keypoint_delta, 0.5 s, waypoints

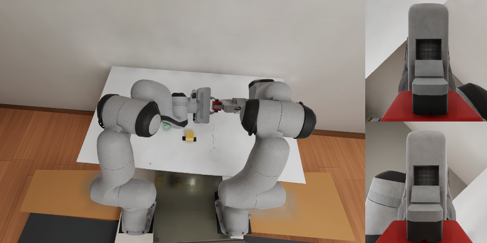R 189 891 608, -100 -1 1, 0 71 71, 46. L 196 891 608, 100 -1 -1, 0 -71 71, 47. Camera 1067, 1 87 49, 100 -1 0

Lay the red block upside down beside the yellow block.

R499500500501479478501524522 L505504504501510496500500505
